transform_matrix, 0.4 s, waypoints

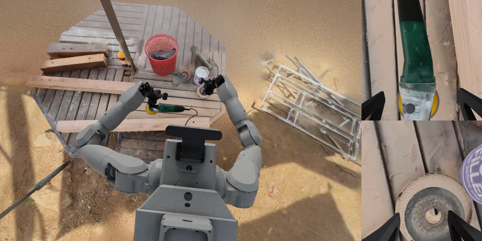R 695 -96 71, 10 45 -89, 98 -21 0, 55. L 511 226 147, -1 -35 -94, -100 1 1, 84. Camera -2 31 1299, 33 2 -94, 11 -99 2
right matrix: 0.182 0.979 0.096 0.695 0.869 -0.206 0.450 -0.096 0.460 0.002 -0.888 0.071; gripper: 0.055
left matrix: -0.010 -1.000 -0.013 0.511 -0.935 0.014 -0.354 0.226 0.354 0.008 -0.935 0.147; gripper: 0.084

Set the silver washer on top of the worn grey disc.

right matrix: -0.116 0.993 -0.010 0.589 0.986 0.116 0.121 -0.001 0.121 0.005 -0.993 0.080; gripper: 0.043
left matrix: -0.010 -1.000 -0.013 0.511 -0.935 0.014 -0.353 0.226 0.354 0.009 -0.935 0.147; gripper: 0.085
